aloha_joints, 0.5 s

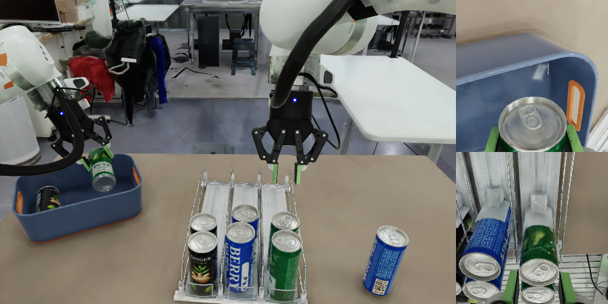R joints 31 -1 3 -112 10 99 37, 380 -94 201, -29 2 -96, -8 -100 0, 34. L joints -6 16 12 -108 -32 111 2, 585 339 107, -10 -45 -89, 35 -85 39, 53. Camera -153 20 558, 87 -1 -49, 0 -100 1
[-0.113, 0.271, 0.203, -1.878, -0.560, 1.943, 0.034, 0.64, 0.543, -0.009, 0.053, -1.958, 0.182, 1.724, 0.641, 0.41]

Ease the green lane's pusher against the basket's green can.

[-0.097, 0.176, 0.203, -1.885, -0.571, 1.905, 0.116, 0.16, 0.544, -0.009, 0.053, -1.958, 0.182, 1.724, 0.643, 0.41]
